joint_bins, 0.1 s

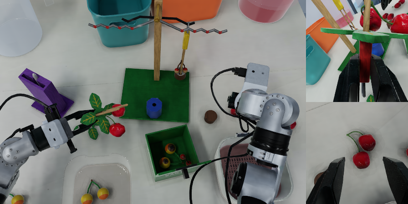R joints -59 -35 -23 26 61 91 -55, 369 -285 73, 47 -22 -86, -37 -93 4, 47. L joints -38 56 -35 12 -34 -26 -37, 335 75 138, 43 -89 -13, -81 -32 -49, 12. Camera 80 -32 682, 45 -4 -89, -9 -100 0

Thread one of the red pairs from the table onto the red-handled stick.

134 131 131 129 123 115 133 147 128 128 128 128 128 128 128 0
